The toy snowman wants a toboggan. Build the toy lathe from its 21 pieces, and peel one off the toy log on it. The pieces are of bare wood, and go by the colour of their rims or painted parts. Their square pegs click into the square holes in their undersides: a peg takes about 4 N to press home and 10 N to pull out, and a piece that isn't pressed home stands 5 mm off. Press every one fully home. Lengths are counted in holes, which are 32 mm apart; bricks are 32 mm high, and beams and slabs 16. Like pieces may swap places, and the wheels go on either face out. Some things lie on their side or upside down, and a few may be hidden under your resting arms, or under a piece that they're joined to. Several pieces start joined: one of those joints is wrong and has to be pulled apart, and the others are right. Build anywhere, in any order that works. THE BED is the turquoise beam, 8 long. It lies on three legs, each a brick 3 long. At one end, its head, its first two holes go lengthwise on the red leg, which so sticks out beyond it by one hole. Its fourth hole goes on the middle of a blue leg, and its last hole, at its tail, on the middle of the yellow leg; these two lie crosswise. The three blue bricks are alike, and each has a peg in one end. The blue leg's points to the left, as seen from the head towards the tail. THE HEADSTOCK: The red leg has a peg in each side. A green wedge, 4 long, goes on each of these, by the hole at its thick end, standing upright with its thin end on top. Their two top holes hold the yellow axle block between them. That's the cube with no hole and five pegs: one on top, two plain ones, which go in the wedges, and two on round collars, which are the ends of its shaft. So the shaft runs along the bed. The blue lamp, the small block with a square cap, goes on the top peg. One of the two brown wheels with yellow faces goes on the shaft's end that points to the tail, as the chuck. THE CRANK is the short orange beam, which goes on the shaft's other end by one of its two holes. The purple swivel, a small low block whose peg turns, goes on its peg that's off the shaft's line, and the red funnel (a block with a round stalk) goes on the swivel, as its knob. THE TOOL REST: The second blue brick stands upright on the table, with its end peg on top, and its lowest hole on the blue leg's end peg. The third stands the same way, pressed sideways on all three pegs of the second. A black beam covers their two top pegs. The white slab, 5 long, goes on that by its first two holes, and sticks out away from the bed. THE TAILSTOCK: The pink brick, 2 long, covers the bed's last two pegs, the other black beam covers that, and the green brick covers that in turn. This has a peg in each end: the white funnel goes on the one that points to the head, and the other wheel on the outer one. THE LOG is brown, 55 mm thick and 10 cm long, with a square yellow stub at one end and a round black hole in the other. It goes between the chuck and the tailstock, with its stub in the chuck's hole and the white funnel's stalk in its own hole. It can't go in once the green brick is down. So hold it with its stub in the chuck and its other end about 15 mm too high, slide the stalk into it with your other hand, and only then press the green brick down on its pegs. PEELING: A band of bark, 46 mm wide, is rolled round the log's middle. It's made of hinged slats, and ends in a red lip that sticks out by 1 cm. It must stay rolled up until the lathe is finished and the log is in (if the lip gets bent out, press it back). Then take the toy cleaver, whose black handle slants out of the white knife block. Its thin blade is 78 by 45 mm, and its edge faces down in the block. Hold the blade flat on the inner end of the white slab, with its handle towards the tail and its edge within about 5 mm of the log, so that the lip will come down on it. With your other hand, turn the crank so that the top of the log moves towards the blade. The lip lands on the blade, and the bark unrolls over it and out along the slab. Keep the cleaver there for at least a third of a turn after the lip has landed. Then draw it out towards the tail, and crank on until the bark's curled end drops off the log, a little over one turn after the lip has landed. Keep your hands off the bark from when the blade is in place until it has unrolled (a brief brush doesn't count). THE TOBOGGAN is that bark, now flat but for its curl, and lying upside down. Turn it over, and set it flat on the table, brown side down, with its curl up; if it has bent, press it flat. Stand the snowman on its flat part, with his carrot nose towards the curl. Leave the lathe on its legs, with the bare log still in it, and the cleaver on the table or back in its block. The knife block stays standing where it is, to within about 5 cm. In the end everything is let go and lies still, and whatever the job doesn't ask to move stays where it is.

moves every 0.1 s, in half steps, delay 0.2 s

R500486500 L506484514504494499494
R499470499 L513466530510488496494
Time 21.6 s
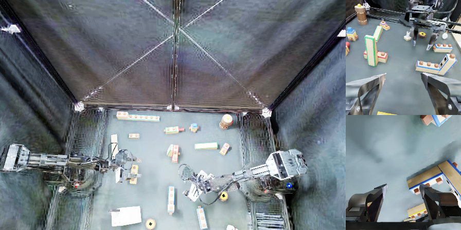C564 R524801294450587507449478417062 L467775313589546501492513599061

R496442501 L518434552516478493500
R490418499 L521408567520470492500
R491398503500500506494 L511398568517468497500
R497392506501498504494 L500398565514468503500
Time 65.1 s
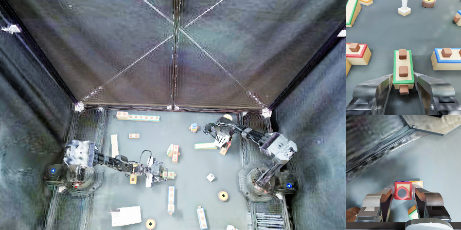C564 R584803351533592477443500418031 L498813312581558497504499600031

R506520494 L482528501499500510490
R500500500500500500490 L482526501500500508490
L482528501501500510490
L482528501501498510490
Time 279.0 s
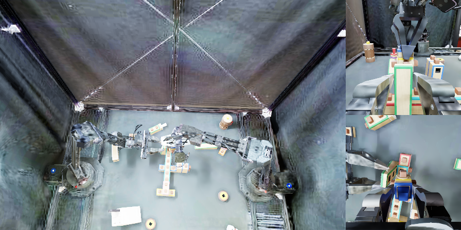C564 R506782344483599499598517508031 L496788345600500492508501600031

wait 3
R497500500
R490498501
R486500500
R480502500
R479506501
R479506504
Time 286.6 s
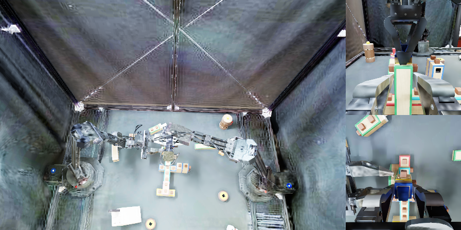C564 R501783345496600498600504492030 L496788345600501492508500600031

R472496477499498507490 L506508480500506503490
R472496477500500506490 L506508480500506503490
R470496479499500504490 L506508480500506503490
R470496476499502501490 L506508480500506503490
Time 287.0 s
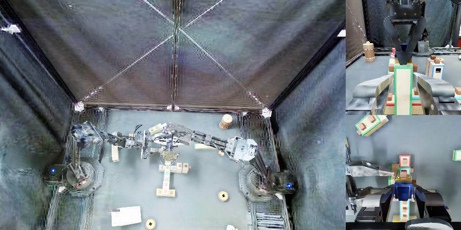C564 R501783345495600498600504492030 L496788345600501492508500600031

R469498477 L506510480500506503490
R469496477500498508490 L506508480500506503490
R470496479501494513490 L506508480500506503490
R470496479501494513490 L506508480500506503490
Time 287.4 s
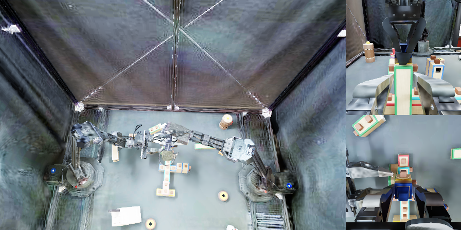C564 R501783345499600497599501490030 L496788345600501491509500600031

R470496476501494513490 L506508480500506503490
R472496477501494513490 L507508479500506503490
R472496477500494511490 L506508480500506503490
R472496477500494511490 L506508480500506503490
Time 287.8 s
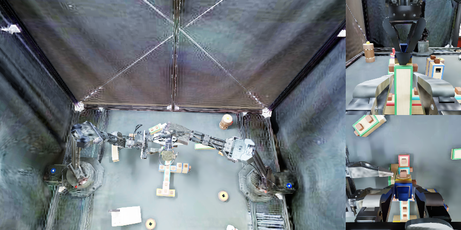C564 R501783345498600497600502490030 L496788345600501491509500600031

R472496477500494511490 L506508480500506503490
R470496476500494511490 L506508480500506503490
R472496477500496511490 L506508480500506503490
R472494477500496511490 L506508480500506503490
R477496483500496508490 L504506484
R485498490500498506490 L504502490500504500490
R490500493 L503500494
R496500499500500503490 L503498500500502500490
R496500499500500503518
R496500499500500503518
R496500499500500503515
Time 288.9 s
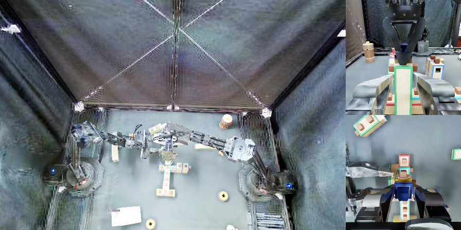C564 R501783345497600497600502491031 L496788345600501491509500600031

hold
R504500499
R504500499
R506500500
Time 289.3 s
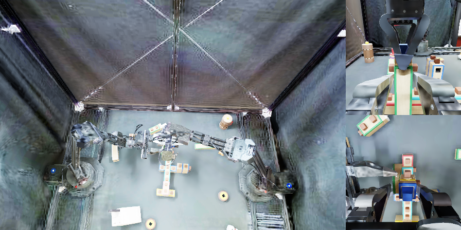C564 R499783345495600497599505490047 L496788345600501490510500600031

R506500500 L497500503500500500517
R506500500 L497500503500498500517
R506500500 L499500501500498500514
R506500500
R504500499 L499500504
R506500500 L497500506
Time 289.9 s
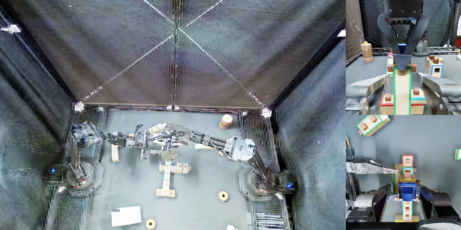C564 R499783345495600497599505490047 L496788344599501489511500599046

R506500500 L497502503
R506486500 L483504506500498503500
R506472500 L469510505500498506500
R506446500 L441530508501498518505
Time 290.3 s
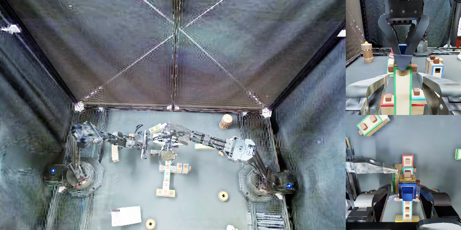C564 R499783345495600497599505491047 L496788344599501490510500599046

R506428503 L418548511503496528500
R521418507501512496500 L441548511501496527500
R535418510501522493500 L473540504500496520500
R558448522501544490500 L500524497500498511500
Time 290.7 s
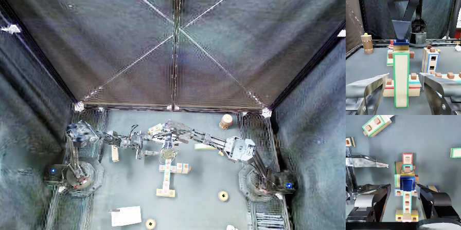C564 R500774345495600497599504490047 L488792345599511490510500599051

R573472532504560487500 L509516494500498506500
R585496537506566486500 L507510496
R589508536506568483500 L501508501
R589512530507566484500 L499510504
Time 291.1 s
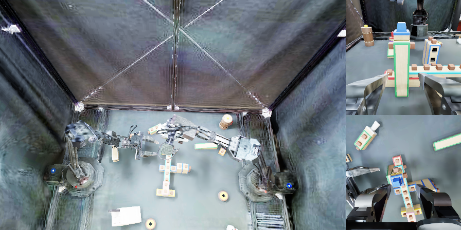C564 R506766346499600498595501468047 L487796345598516491510500600051

R590516526507566484500 L497510506
R593516523509566483500 L497510506
R595516519509568483500 L497510506
R597520516510568485500 L497508506
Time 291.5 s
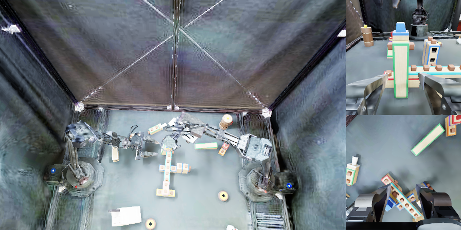C564 R522767351508600501569495428047 L488796345598516490510500600051

R599520515511566483500 L497510506
R600538511511566483500 L499508504
R599552509513566482500 L500508503
R578590508510550485500 L499508504
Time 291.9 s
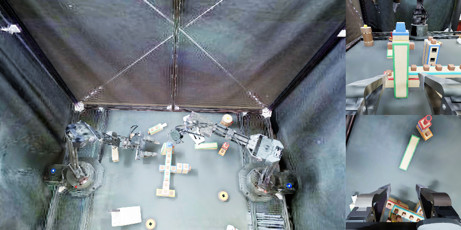C564 R538770353516599501533496406047 L488796345598517491510500600051

R557622506507534487500 L497508503
R538640502503516492500 L497508503
R530646499500506494500 L497508503
R525614497499502493500 L497508503
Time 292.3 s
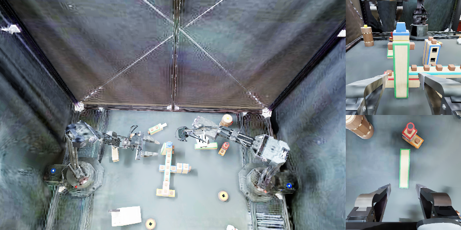C564 R548785354522598502504501400047 L488796345598516491509500600051

R527580499499502493500 L497508503
R525554500499502493500 L499508501
R524542502499502493500 L499508501
R523530503499502493500 L499508501
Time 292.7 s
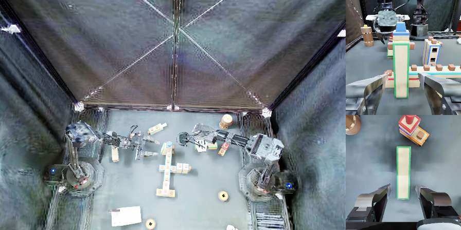C564 R550801353521598502503501400047 L488796345598517491509500600051

R520522500499502493500 L499508504
R520518500499502493500 L499506504
R520516500497502491500 L497508503
R518514502497502491500 L499508504
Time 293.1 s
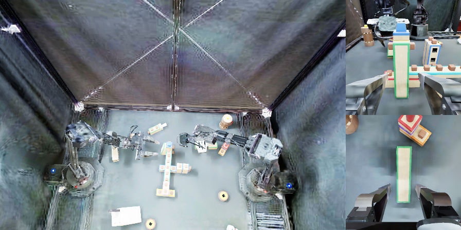C564 R551804353521598502503502400047 L488796345598517491509500600051

R518514502497502491500 L499508501
R517512500499502493500 L497508503
R516514502499502493500 L497508503
R517514500499502493500 L497508503
R517514500499500493500 L499508501
R517512500499500493500 L499508501
R517512500499500493500 L497508503
R517514500497500494500 L497508503
R517514500497500494500 L497508503
R517512500499500493500 L499508501
R517512500497502491500 L499508501
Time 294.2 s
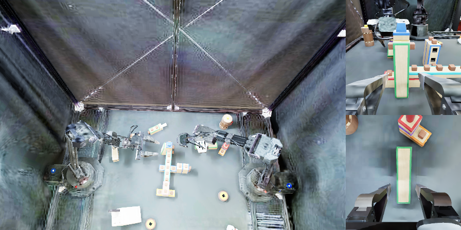C564 R551804353521598502503502400047 L488796345598517491509500600051

R517512500497502491500 L497508503
R517512500497500494500 L497508503
R516512502497500494500 L499508501
R516512502499502493500 L499508501
R517512500499502493500 L499508501
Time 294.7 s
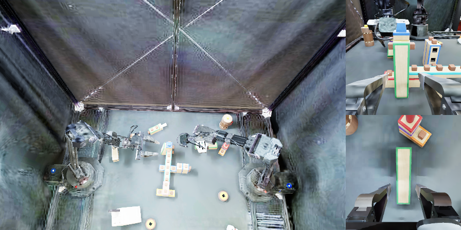C564 R551805353522598502503501400047 L488796345598517491509500600051

R516512499499500493500 L497508503
R514512500497500494500 L497508503
R516512499499500493500 L497508503
R516512499499502493500 L499508501
R517520500497500494500 L503510500
R520528500497500494500 L510510499
R523538500499500493500 L518508499
R525542500499502493500 L523508497
R524534499497502491500 L517508497
R525532500497502491500 L516508502
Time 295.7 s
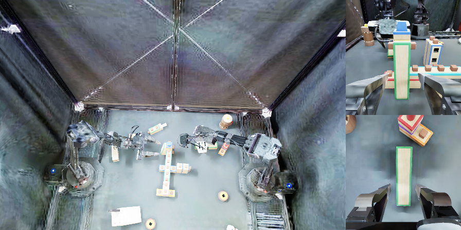C564 R551807353521598502503502400047 L490796345598517491509500600051

R524530499497502491500 L516508502
R525530500499502493500 L516508499
R523528500499502493500 L514508497
R524528502499502493500 L516508499
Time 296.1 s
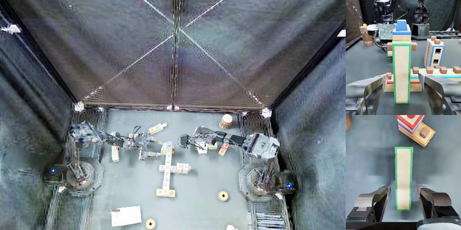C564 R552810353521598502503501400047 L493797345598517491509500600051

R523524500497500491500 L514506500
R523520497497500491500 L513506499
R521516499499502493500 L507506501
R520514500497502494500 L503506500
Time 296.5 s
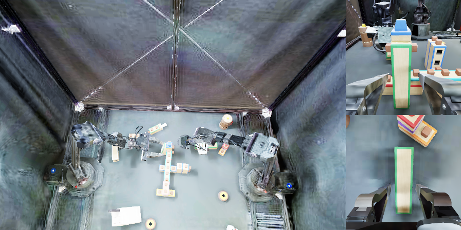C564 R553812354521598502503502400047 L495797344598517491509499600051

R518512499497500494500 L503506503
R518512499499500493500 L501504501
R520514497497500491500
R520514497497500491500
R518512499499500493500
R518512499497500494500
R517514497497500494500
R518512499499500493500
R518512499497500491500
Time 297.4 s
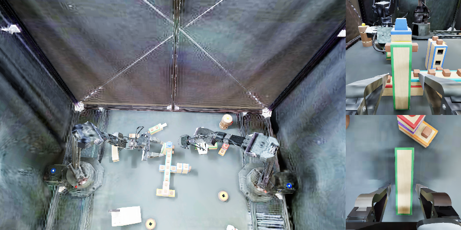C564 R553813354521598502502502400047 L496798344598517491509500600051

R520512497497500491500
R517512497497500494500
R517512497497500494500
R518512499499500493500
R520512497497502491500
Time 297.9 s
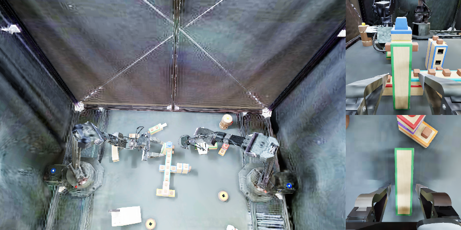C564 R553813354521598502502502400047 L496798344598517491509500600051

R518512499499500493500
R517512497497500494500
R517512497497500494500
R517512497497500494500
R520512497497502491500
R520512497497500491500
R518512499499500493500
R517512497497500494500
R517512497497500494500
R518512499499500493500
R518512499497500491500
R520512497497500491500
R518512496496500493500
R517512497497500494500
R518512499499500493500
R518512499499502493500
R518512499499502493500
R518512499497500494500
R517512497497500494500
R518510499499500493500
R518512499499500493500
R518512499499500493500
R518512496496500493500
R518512496496500493500
R520512497497500491500
R518510499499500493500
R518512499499500493500
R516512499497500494500
R517512497497500494500
R518510499499502493500
R518512499499500493500
R518512499499500493500
R518512496497500491500
R517512497497500494500
R517512497497500494500
R520512497497502491500
R520512497497500491500
R518512499499500493500
R518512499499500493500
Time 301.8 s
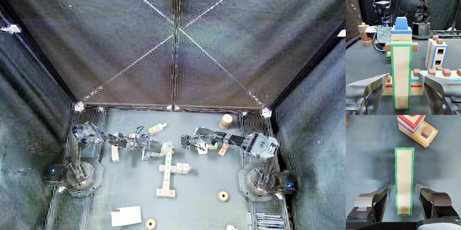C564 R553813354521598502502502400047 L496798344598517491509500600051

R517512497497500494500
R517512497497500494500
R518512499499502493500
R518510499499500493500
R520512497497500491500
R518512496496500493500
R517512497497500494500
R518512499499500493500
R518512499499500493500
R518512499499502493500
R518512496497500491500
R520512497497500491500
R517512497497500494500
R517512497497500494500
R518512499499500493500
R518512499499500493500
R518512499499500493500
R517512497497500494500
R517512497497500494500
R518512496497500491500
R520512497497500491500
R518510499499500493500
R517512497497500494500
R517512497497500494500
R518510499499502493500
R520512497497500491500
R520512497497500491500
R517512497497500494500
R517512497497500494500
R517512497499500493500
R518512499499500493500
R513508499
R507506499500500497500 L500498500
R500502500 L500498500
R499500501501500501500
R499500501500500500460 L501498501500502500460
R503500500501500499460 L501498501500502500460
R503500500501500499466 L500498503500500500463
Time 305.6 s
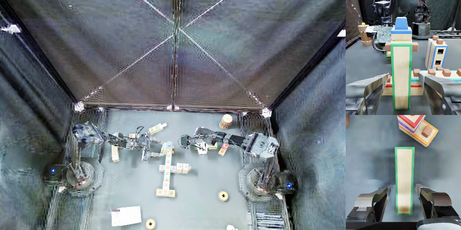C564 R553813354521598502502502400041 L496798344598517491509500600044

R506502500500500497470 L500498500500500500470
R506502500500500497470 L500498500500500500470
R506500500500500497470 L500496500500500500470
R506502500
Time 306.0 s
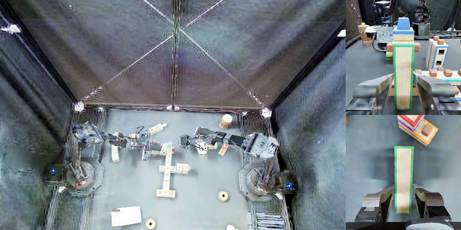C564 R552813354520598503502502400031 L496798344598517491509500600031

R504502501
R506500500
R506502500
R507502501
R504500501
R506500500
R507502501
R506502500
R504502501
R506502500
R506502500
R506502500
R506502500
R506502500
R504500501
R506502500
R506502500
R506502500
R506502500
R506502500
R504502501
R506502500
R506502500
R507500501
R506486500
R506472500
R503440503
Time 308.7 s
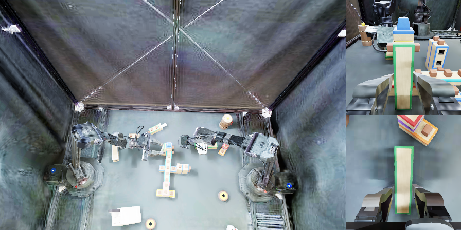C564 R552813354520598503502502400031 L496798344598518491509501600031

R500412506
R499382507
R500362508504500499490
R495386541521508510490
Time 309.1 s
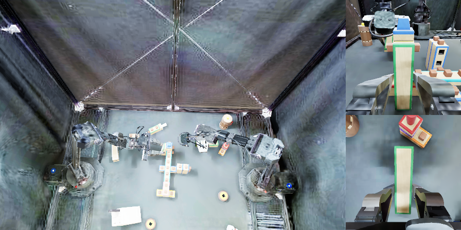C564 R552801354520598503502502400031 L496798344598518491509500600031

R490418572538516521490
R478464595549518530490
R474494607552518536490
R471510602549512539490
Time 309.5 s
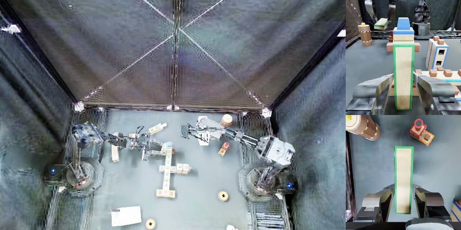C564 R549783361512598516496516401031 L496798344598518491509500600031

R470514592546508538490
R468506579541504541490
R464502569536500543490
R460494553531494543490
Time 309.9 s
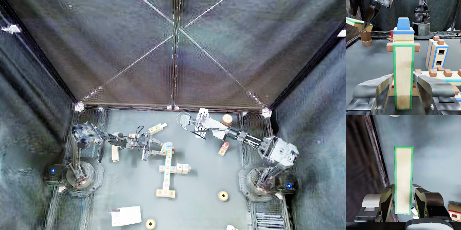C564 R542783378489589544480541411031 L496798344598518491509501600031

R459492541527490544490
R457490522521484547490
R456488510517480545490
R458488488508476545490
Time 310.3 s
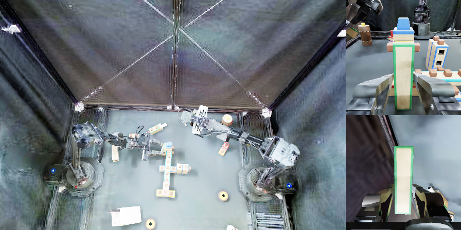C564 R533781386463572558469550419031 L496798344598518491509501600031

R458490474504472544490
R462490456498470544490
R466492443490468544490
R474494428483464542490
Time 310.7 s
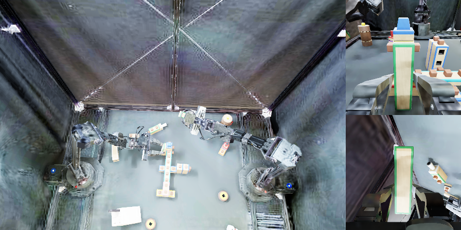C564 R523777384436554554467545417031 L496798344598518491509501600031

R479496414481460538490
R491498400474456534490
R498500390469454531490
R511510386464452527490
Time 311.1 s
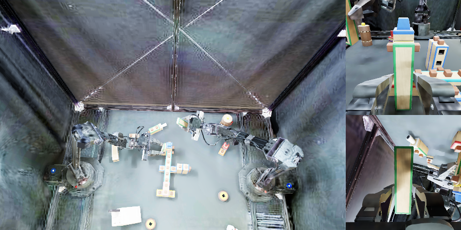C564 R517773371413537533477529407031 L496798344598518491509501600031

R521524381462452524490
R520568410467464515490
R519610439473478507490
R506618472483492500490
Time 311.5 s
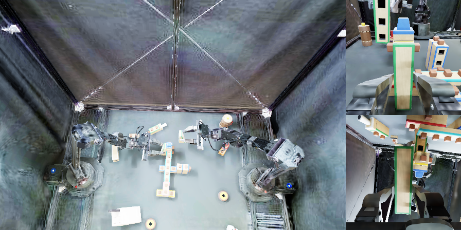C564 R517772351402522500502509400031 L496798344598518491509501600031

R494606491489500497490
R487582496493502496490
R482560496496500496490
R480540497
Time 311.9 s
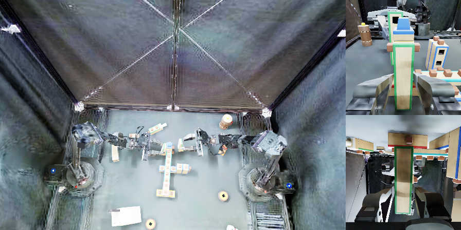C564 R517788347402519493508502400031 L496798344598518491509501600031

R484534498
R494526497
R499518496
R501516496
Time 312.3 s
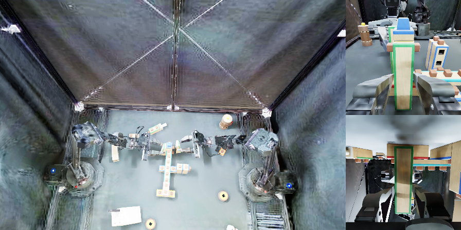C564 R513793347402519493508501400031 L496798344598518491509501600031

R501516496
R501514496
R504514496
R504516496
R504516496
R504516496
R503516494
R504516496
R504510496
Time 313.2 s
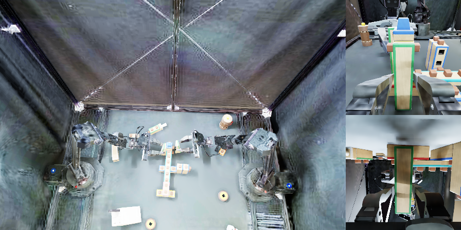C564 R513794347402519493508501400031 L496798344598518491509501600031

R501508496
R501504496
R501504499
hold
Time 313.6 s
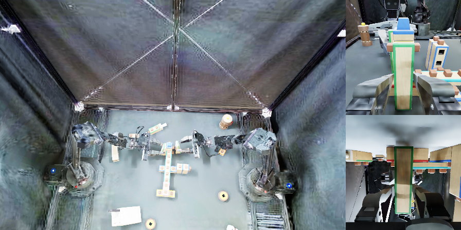C564 R513795347402520493508501400031 L496798344598518491509501600031

R503504497
R501504496
R501504496
hold
R503504497
R503504497
R503504497
R503504497
R503504497
R499504496
R496506490
R492504491
R490504496
R487504501
R484500504
R483498506
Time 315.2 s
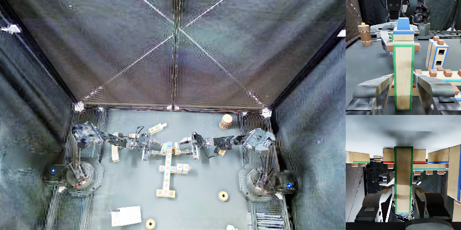C564 R512796345402520492508500400031 L496798344598518491509501600031

R484500504
R480498503
R500500500
R500500500 L504498499
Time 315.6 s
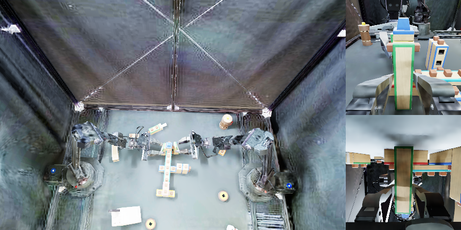C564 R510797346403521492508501400031 L496798344598518491509501600031

R500498503 L504498499
L504498499
R500500500501500499490 L504498499
R497502500 L504498499
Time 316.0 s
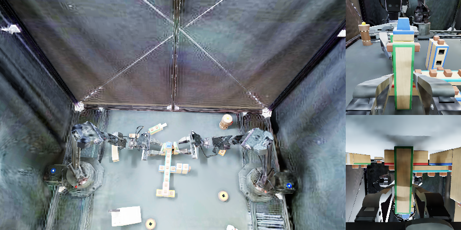C564 R510797346402521492508500400031 L496798345598518491509501600031

R493502499500498497490
R492502497 L503500497
R492502486499494499490
R492500474499492499490
R493500465499490499490
